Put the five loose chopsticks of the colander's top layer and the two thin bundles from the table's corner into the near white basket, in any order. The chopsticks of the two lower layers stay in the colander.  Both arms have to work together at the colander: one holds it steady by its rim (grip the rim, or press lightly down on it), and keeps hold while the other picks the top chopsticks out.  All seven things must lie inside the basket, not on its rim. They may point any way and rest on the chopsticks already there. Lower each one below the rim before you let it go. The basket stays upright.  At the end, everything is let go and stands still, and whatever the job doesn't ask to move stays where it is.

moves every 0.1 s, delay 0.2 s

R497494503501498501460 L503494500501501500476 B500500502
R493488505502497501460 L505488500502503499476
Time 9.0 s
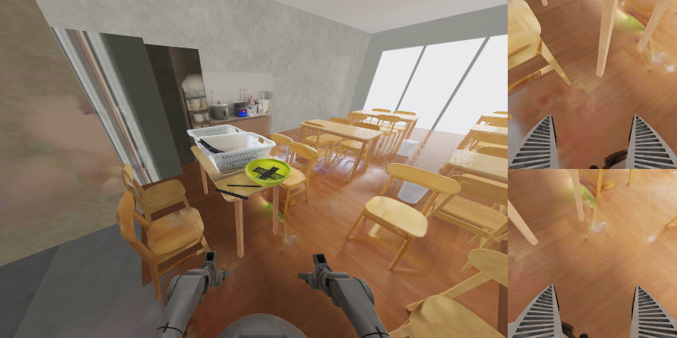C531 R572718345504587549600496498118e557612228 L451718347500587549600500500119e439611229 E500530

R486475510503493503460 L511476498503506498491
R478464514504489505475 L516466497505508498500
R476453519506487505484 L521455496507511497500
R472448520507486506500 L523449494507513497500
R471445521508485506500 L523446495507513497500
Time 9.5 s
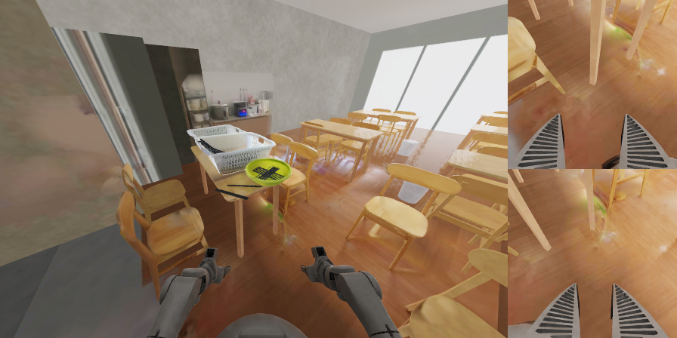C531 R565703352492584554599502512049e563612228 L458703348509582556599497488094e434609224 E500530

R472445521508484506500 L524446495508513497500
R472444523508484506500 L524445495508513497500
R473444525508485505500 L524445496508513497500
R474443525508485505500 L524445497508513497500
R474442525508485506500 L524445496508513497500
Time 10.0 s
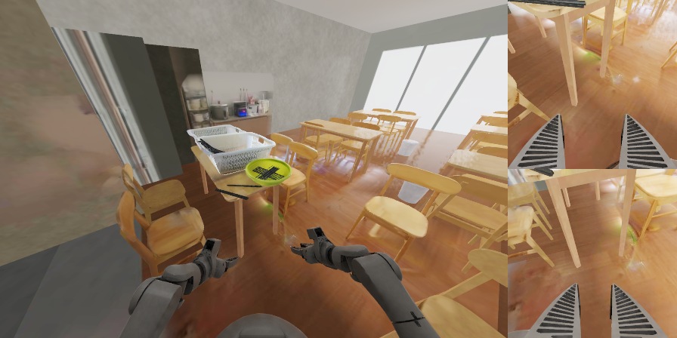C531 R550678361469575559593509537049e575612230 L469676348525573563594495468094e424604216 E500530

R475441526508486506500 L524445496508513497500
R475440527509486506500 L525444497508513497500
R474440528509485506500 L525444498508513497500
R475441527508485506500 L525444498508513497500
R476447524508487505500 L521450499508512497500
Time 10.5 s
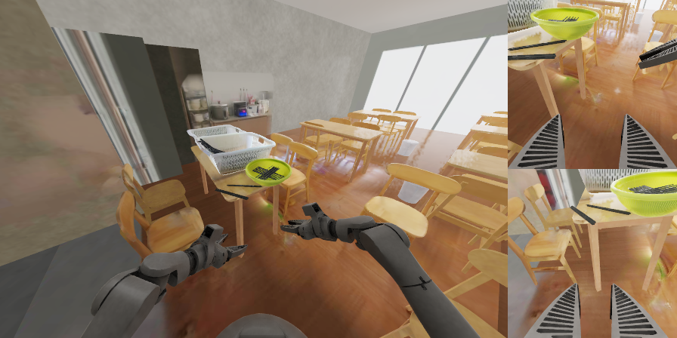C531 R535647373443561556576513563049e587609246 L483645346546560565583496444094e414599215 E500530

R479453522507488504500 L519456499507510498500
R484467515505491503500 L514468500505507499500
R491476512504495502500 L509479500503505499500
R493489504502498502500 L504490500501503499500
R496496501 L502496500
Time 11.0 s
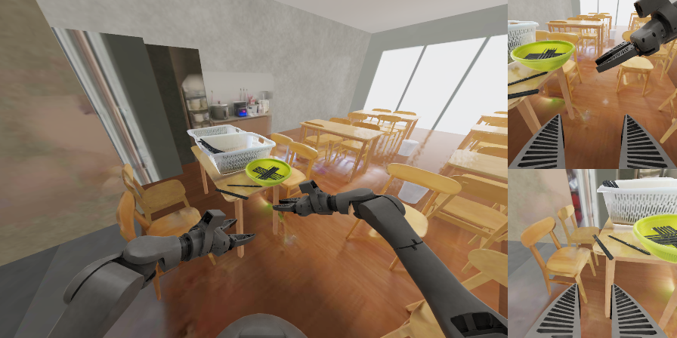C531 R526628382430551550563511577049e592605260 L491626346558552563573500432094e409596219 E500530

R498499500
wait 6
B505498501
B509496502
B514495502
B518493502
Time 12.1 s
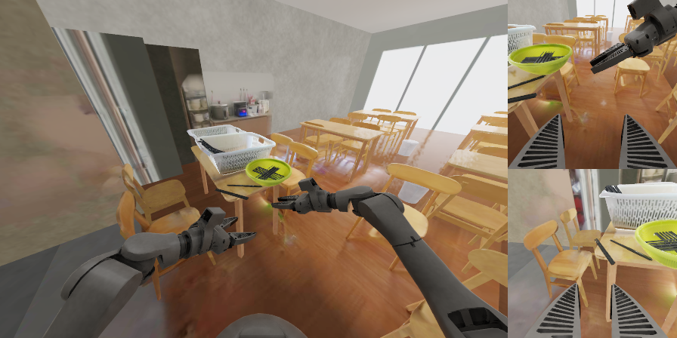C531 R525627383429550550563511577049e592605262 L491625346559551562573500431094e408596221 E500530

B520492502
B520492502
B520492502
B520492502
B520492502
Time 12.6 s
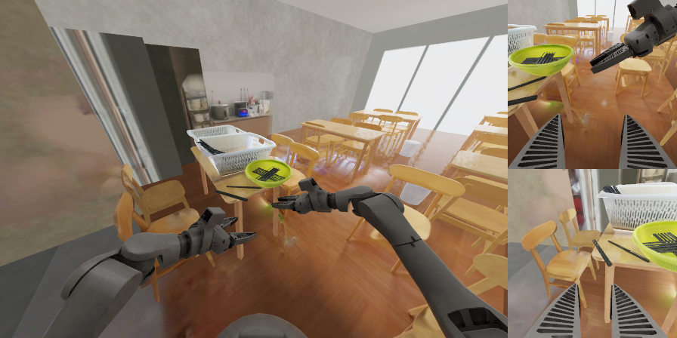C530 R526624385430550551563511577049e592602263 L492622349560552562572500430094e408594223 E500530

B520492502
B520492502
B520492502
B521492502
B521491502
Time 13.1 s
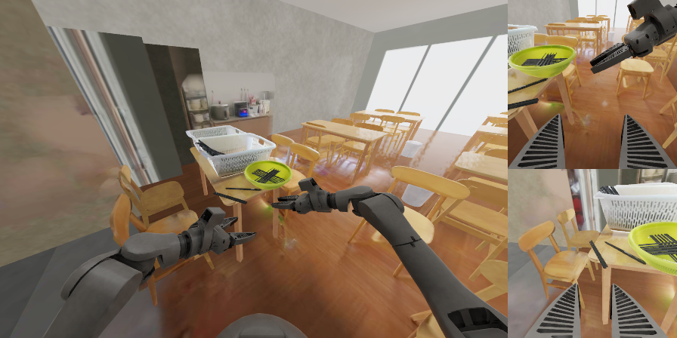C530 R525623384430550551563511577049e591601263 L491621348559552562572500431094e407592223 E500530

B521491502
B521491502
B520492502
B520492502
B520492502
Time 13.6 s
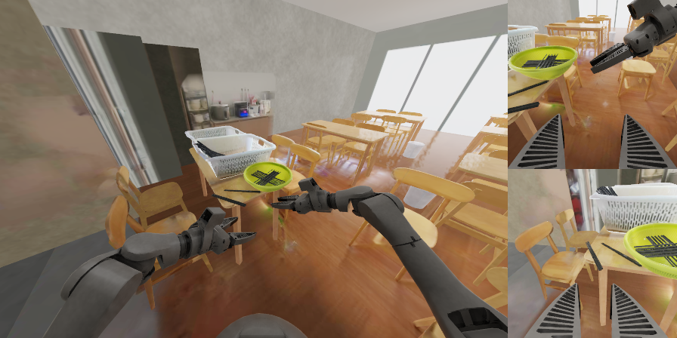C532 R525629382430550551563511577049e591607261 L491627346559552562572500431094e408598220 E500530

B520492502
B520492502
B520492502
B520492502
B520491502
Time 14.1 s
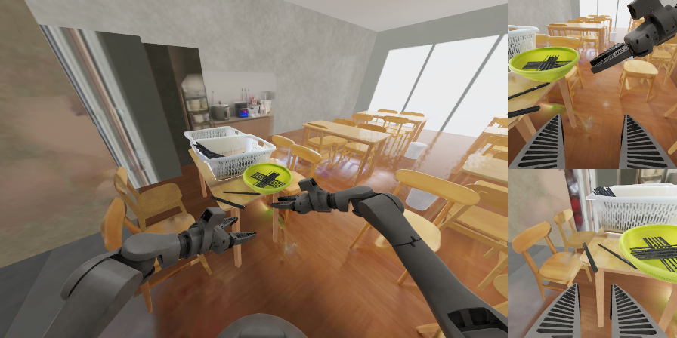C529 R523626387430550551563511577049e589604265 L489624351559552562572500431094e405596225 E500530

B520491502
B521491502
B521492502
B521492502
B521492502
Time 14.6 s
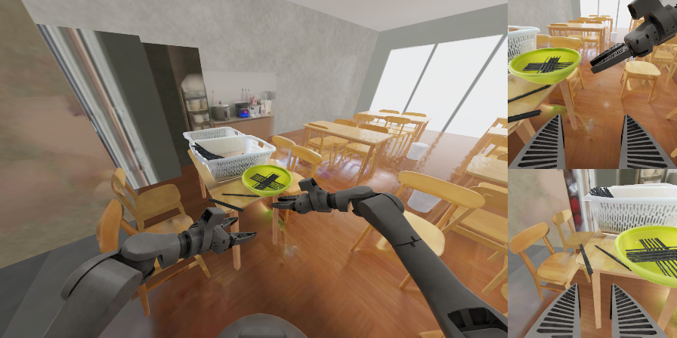C530 R523621384430550550563511577049e590599263 L489619347559552562573500431094e406591221 E500530

B520492502
B520492502
B520491502
B520491502
B520491502
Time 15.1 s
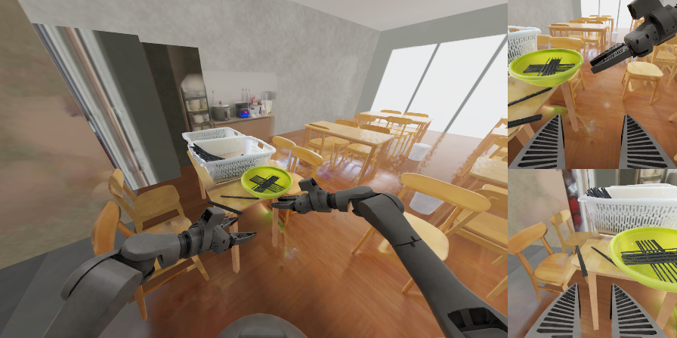C531 R525626384430550550563511577049e591605263 L491624348559552562572500431094e408596222 E500530

B520492502
B520492502
B520492502
B521492502
B521492502
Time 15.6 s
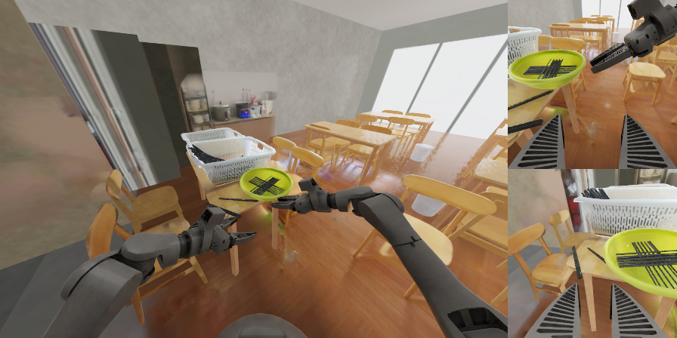C530 R526625385430550552564511576049e590603263 L491623349560552561571500430094e406594225 E500530

B521492502
B520491502
B520491502
B520491502
B520492502
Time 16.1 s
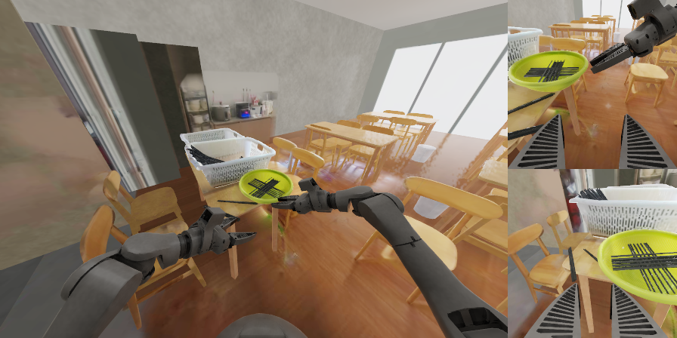C530 R527624385430550550563511577049e594602264 L494622349559552562573500431094e410594223 E500530

B520492502
B520492502
B520492502
B521492502
B521492502
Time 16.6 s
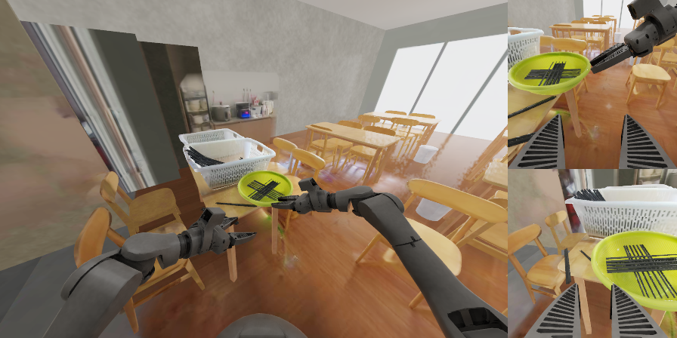C530 R525626382430550551563511577049e590605260 L491624346560552561572500430094e406596220 E500530

B521491502
B520491502
B520491502
B520492502
B520492502
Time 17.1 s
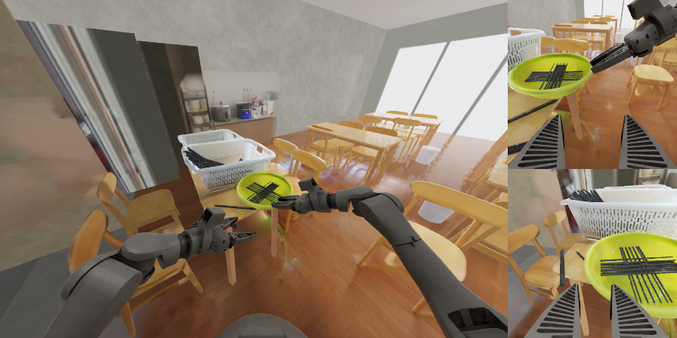C530 R525625386430550551564511576049e591603264 L491623350560552561572500430094e407594225 E500530

B520492502
B520492502
B520492502
B521491502
B521491502
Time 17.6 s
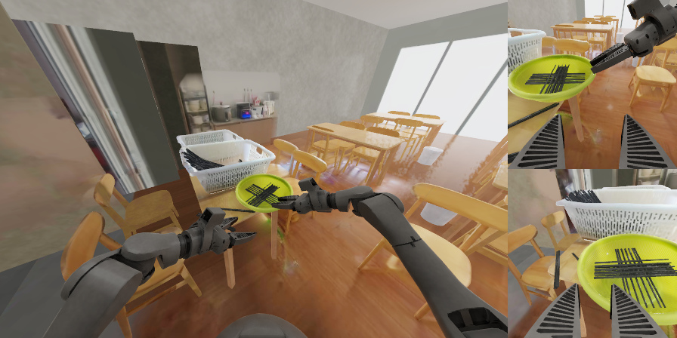C530 R523625384429550550562511577049e590603263 L489623347559552562573500431094e407595221 E500530

B521491502
B520492502
B520492502
B520492502
B520492502
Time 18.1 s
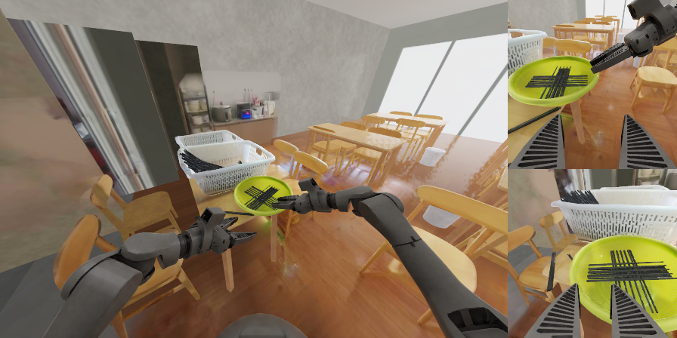C530 R522626387430550551563511577049e589605265 L489624351559552562572500431094e405596225 E500530

B520491502
B520491502
B520491502
B520492502
B521492502
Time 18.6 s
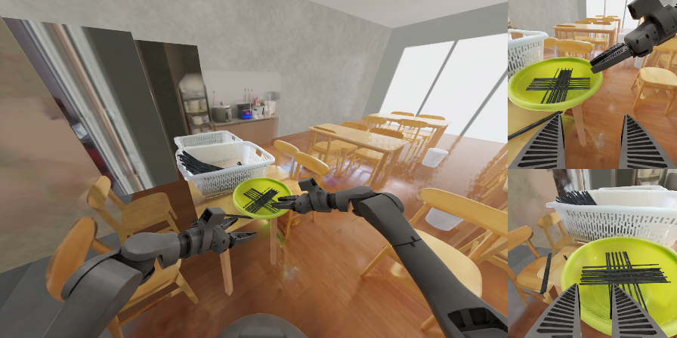C530 R528624382430550551563511577049e593603261 L494623346560552562572500431094e409594221 E500530

B521492502
B521492502
B520492502
B520492502
B520491502
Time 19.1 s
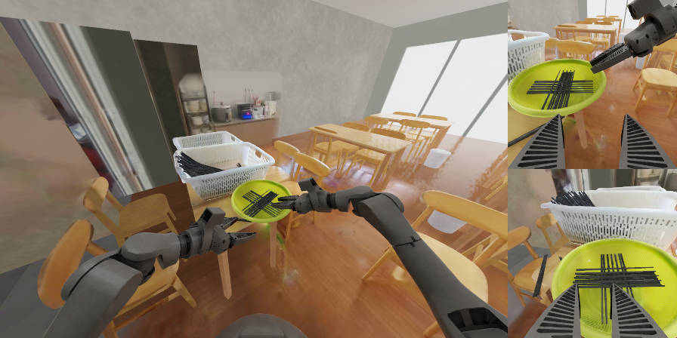C530 R525618386430550551563511577049e591596264 L491616350559552562572500431094e407588224 E500530

B520491502
B520491502
B520491502
B520492502
B520492502
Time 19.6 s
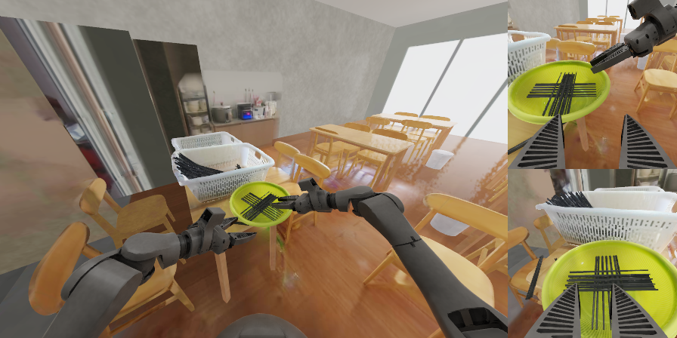C530 R526624384430550551564511576049e590602261 L492622348560552561571500430094e406594223 E500530

B521492502
B521492502
B521492502
B520492502
B520491502
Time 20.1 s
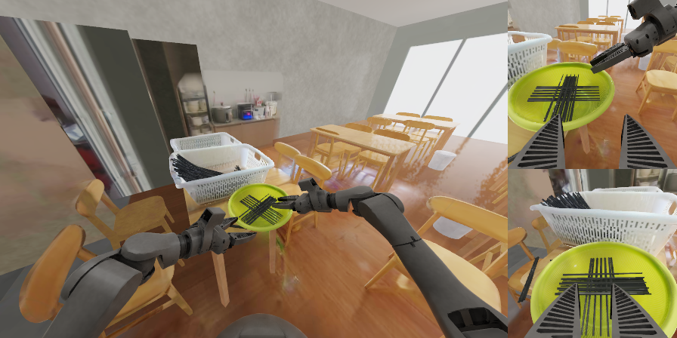C531 R526624383430550551563511577049e592602261 L492622347560552562572500431094e408594221 E500530

B520491502
B520491502
B520491502
B520492502
B520492502
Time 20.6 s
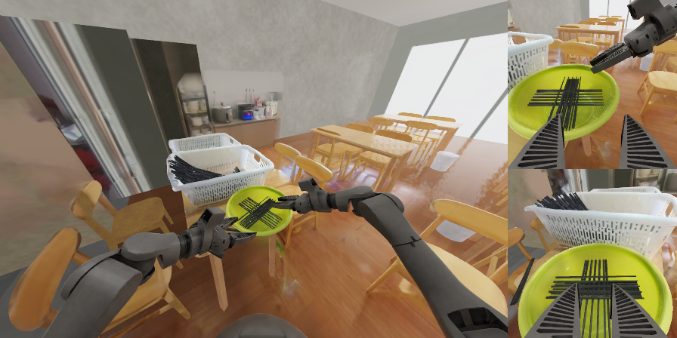C530 R526621388430550551563511577049e592599266 L492619352559552562572500431094e408591226 E500530

B520492502
B520492502
B520492502
B520492502
B521491502
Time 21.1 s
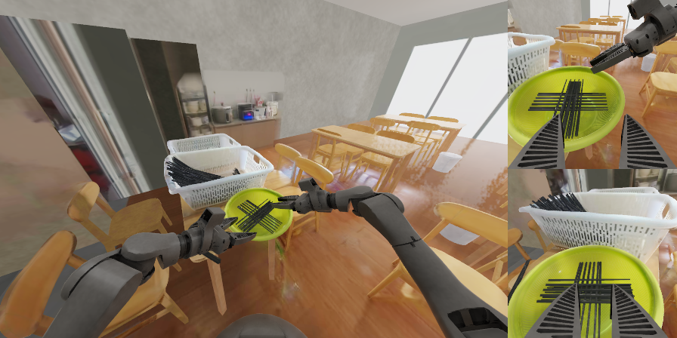C531 R522622387430550551564511576049e587600265 L488620351560552561572500430094e403592226 E500530

B521491502
B521491502
B520491502
B520492502
B520492502
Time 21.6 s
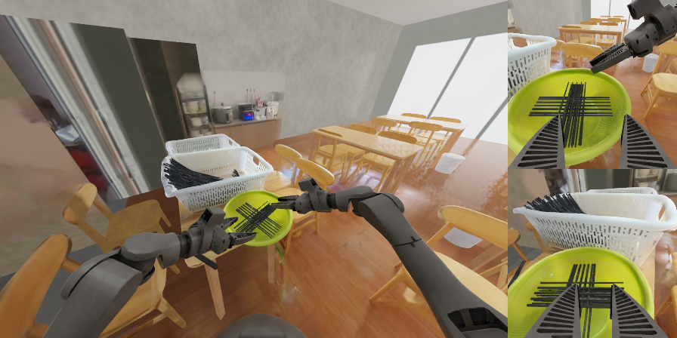C531 R525625383430550551563511577049e590603261 L491623347560552561572500430094e406595222 E500530

B520492502
B520492502
B520492502
B520491502
B520491501
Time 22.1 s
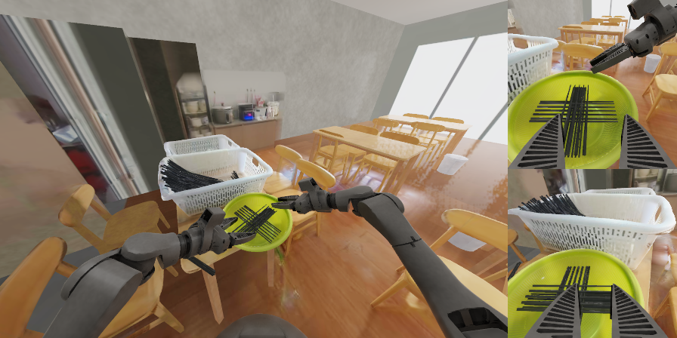C531 R527626385430550551563511577049e593604263 L493624349560552562572500431094e409595223 E500530

B520491502
B520492502
B520492502
B521492502
B521492502
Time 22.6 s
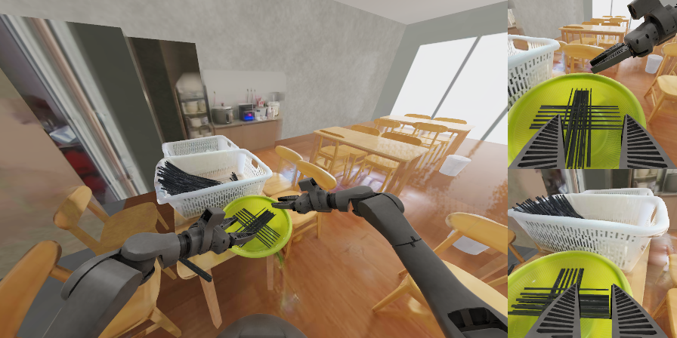C531 R527625386430550551563511577049e592603264 L493623350560552561572500430094e408594225 E500530

B521491502
B520491502
B520491502
B520492502
B520492502
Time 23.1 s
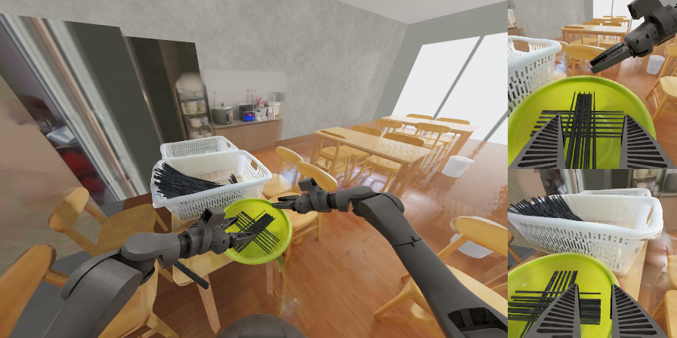C531 R527626382430550551564511576049e592604260 L493624346560552561572500430094e408595221 E500530

B520492502
B520492502
B520492502
B520491502
B520491502
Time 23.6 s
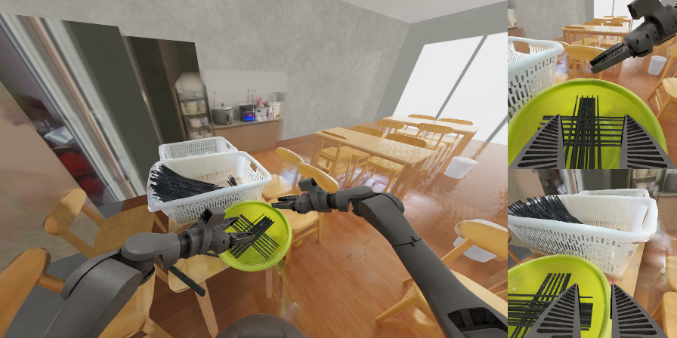C531 R524626382430550551563511577049e589604259 L490624346560552561572500430094e405595220 E500530

B520491502
B516493501
B511495501
B507497501
hold
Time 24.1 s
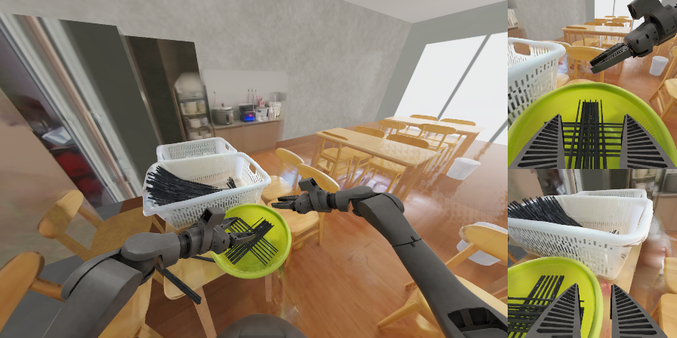C530 R525624381430550550563511577049e592602259 L492622344559552562573500431094e408594218 E500530

hold
hold
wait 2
R498506501498498498500 L501504502499500501500
R496513502497496497500 L501508503
R495523506495493495500 L502517507497500504500
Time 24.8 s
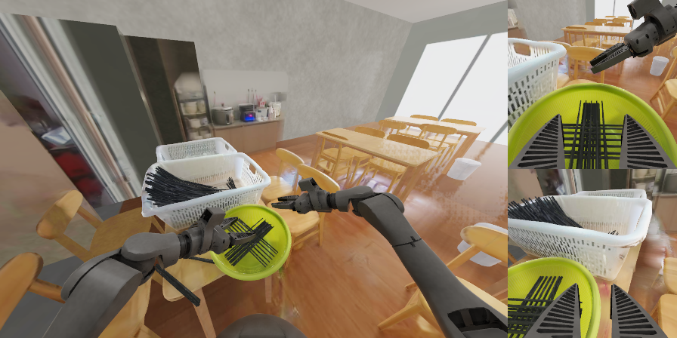C530 R523630385429551549562511578049e591606267 L491628349559552562573499431094e407599225 E500530

R494530509494490493500 L503523511496501505500
R498527511497493494500 L501524514496501506500
R502522511499496496500 L501525514496500506500
R501519504 L500518511497500504500
R502513503 L499511509499500503500
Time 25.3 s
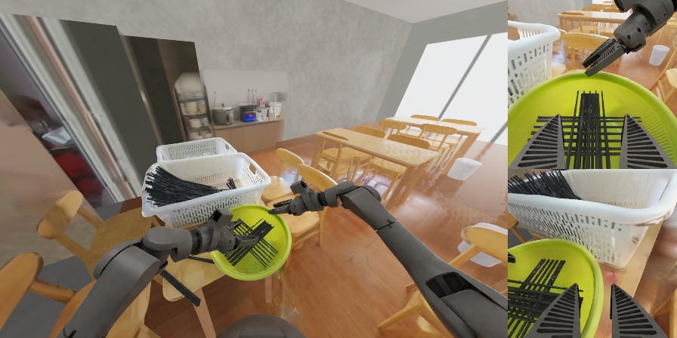C530 R520645387428560535552514584049e591603275 L493639353556561556571499430094e406600234 E500530

R500507501500500500495 L499505505
R500504500500500500495 L498501503
R500502500500500499492 L498501502
R501502500500500499492 L498501502
R501502500500500499492 L498501501
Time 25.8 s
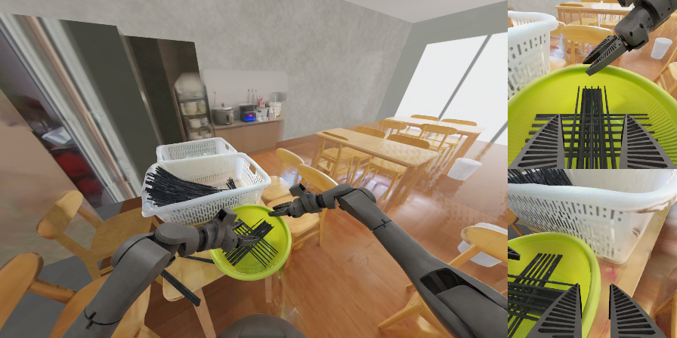C530 R520647388428560535552514584042e591603277 L493642355555563555571500430094e406601239 E500530

R501501501500500499492
R501501501500500499492
R501501501500500499492
R501502500500500499492
R501502500500500499492
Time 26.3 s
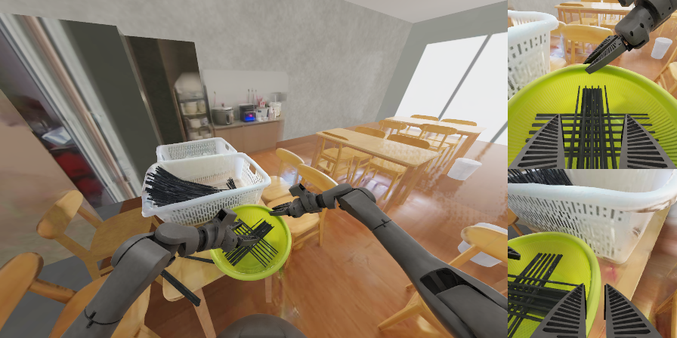C530 R520647388428560535552514584026e591603277 L493642355555563555571500430094e406601239 E500530

R500501500500500500492
R500501500501500500492
R501501500501500500493
R501501500500500500493
R501501500500500500495
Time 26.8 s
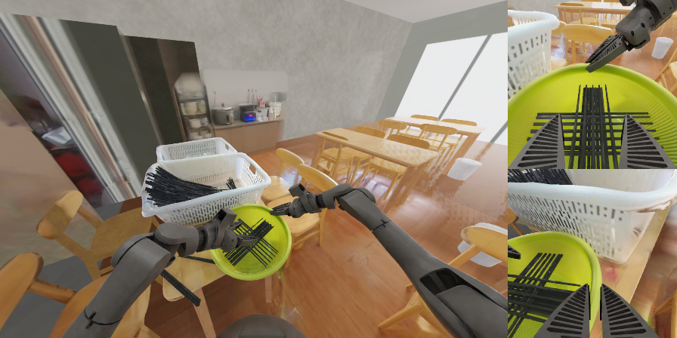C530 R520647388428560535552513585016e591603276 L493642355554563556571500430094e406601239 E500530

R501501501500500500506
hold
R502501500
hold
hold
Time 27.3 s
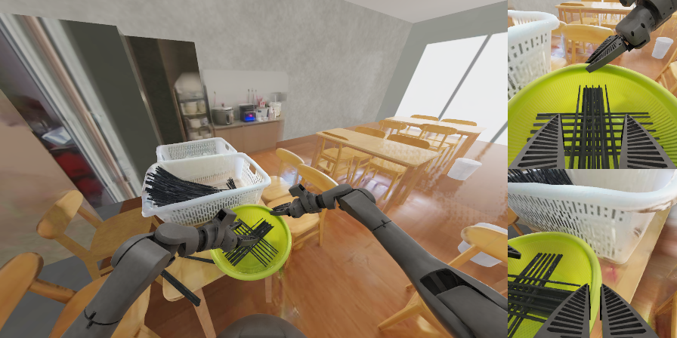C530 R519647388428560535552513585016e591603276 L493642355554563556571500430094e406601240 E500530

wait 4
L501508501498499501500
L501517501497499503500
L500523502496499504500
L499525502496499503500
L498519502498499502500
L499512502
L501506501500500500494
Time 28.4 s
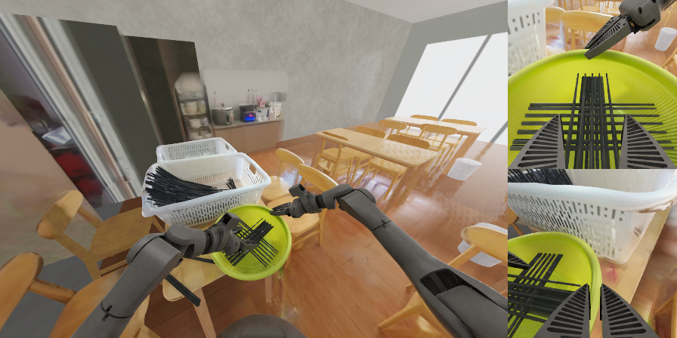C530 R519647388428560535552513585016e591603276 L493652355550568553572500431094e407602242 E500530

L500503499499500500494
L500501499499500500488
L500501499499500500488
L501501500500501500488
L501501500500501499488
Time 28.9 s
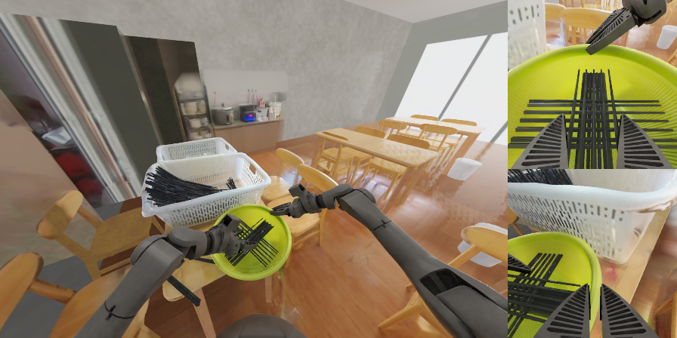C530 R519647388428560535552513585016e591603276 L493654355550568553572501431077e408602242 E500530

L502500499500500499488
L501501498499500500488
L501500499499500500488
L501500499499500500488
L502500499500500499488
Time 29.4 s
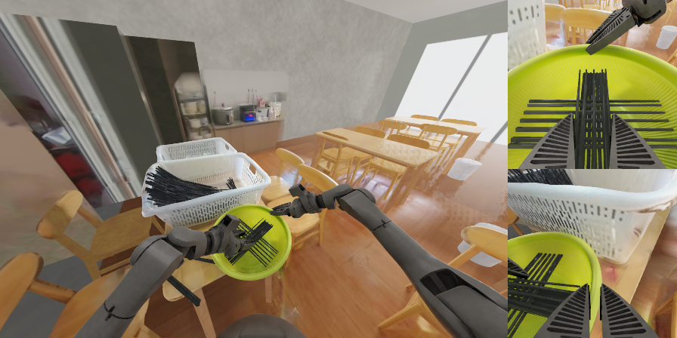C530 R520647388428560535552513585016e591603276 L493654355550568553572501431052e407602242 E500530

L502500500500500499488
L501500500500500500488
L500500500499500500488
L500500500499500500488
L501500499500500500488
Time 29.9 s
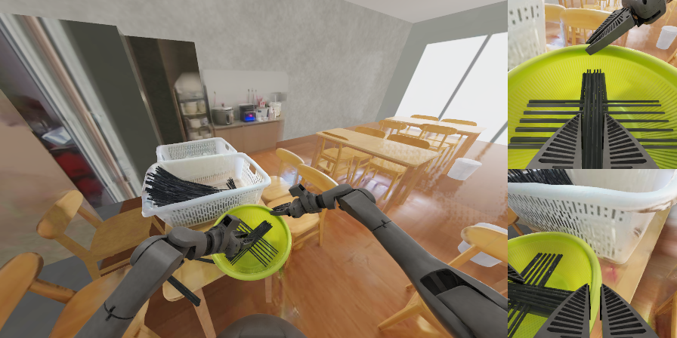C530 R520647388428560535552513585016e591603276 L493654355550568553572501431028e407602242 E500530

L502500499500501499488
L502500499500501499494
L501501499499500500494
L501501498499500500494
L501500499499500500504
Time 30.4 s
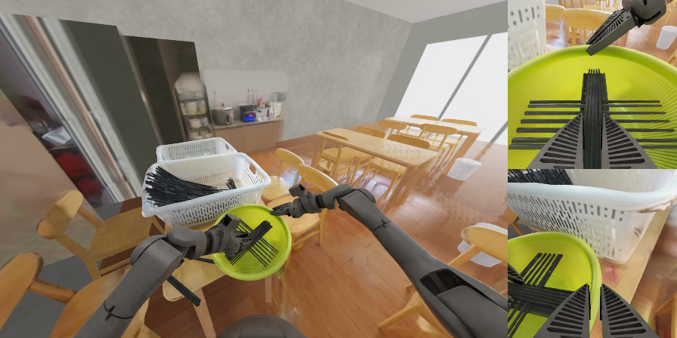C530 R520647388428560535552513585016e591603276 L493654355550568553572501431027e407602242 E500530

hold
hold
L502500499
L502500499
hold
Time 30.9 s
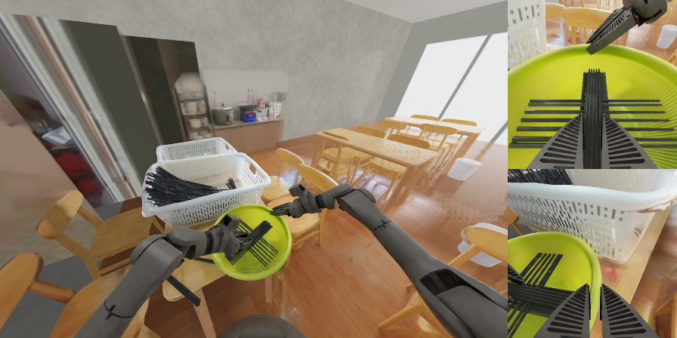C530 R520647388428560535552513585016e591603276 L492654355550569553572501431027e407602243 E500530

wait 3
L499493501501500499500
L496486502501500498500
L492470507506501494500
L491459511510501490500
L492450515512500488500
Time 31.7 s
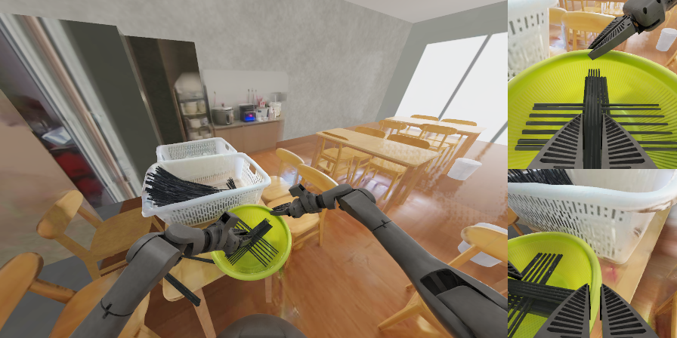C530 R520647388428560535552513585016e591603276 L491647358553564556572500431027e407601241 E500530

L494445519513499487500
L495441525512498488500
L495442528510497490500
L493441535510495492500
L493440539509494493500
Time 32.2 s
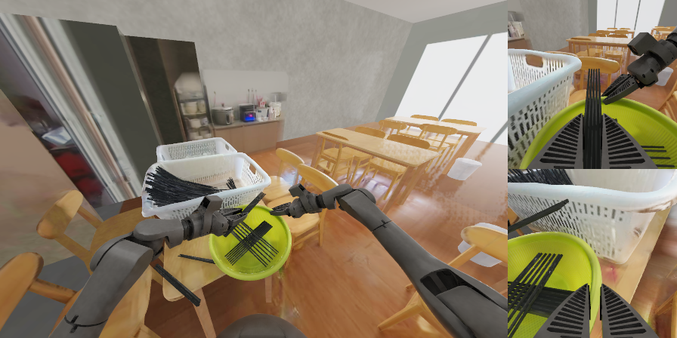C530 R520647388428560535552513585016e591603276 L486619369561540568574499433027e409602235 E500530

L490444544508491494500
L489445548508489495500
L489452552507486496500
L486458558507483497500
L482471562505481497500
